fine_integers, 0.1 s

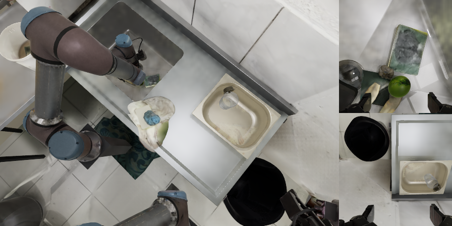R 374 -345 1410, 45 1 -89, 0 100 1, 88. L 465 424 704, -12 -22 -97, -42 -87 25, 88. Camera 264 -24 1893, 13 12 -98, 66 -75 0
37353,-34452,141019,-21,26703,178,8759,46534,42385,70373,28259,-6418,-1075,8760

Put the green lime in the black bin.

37356,-34456,141030,-21,26702,177,8760,45990,41201,66408,28252,-6327,-1147,6221
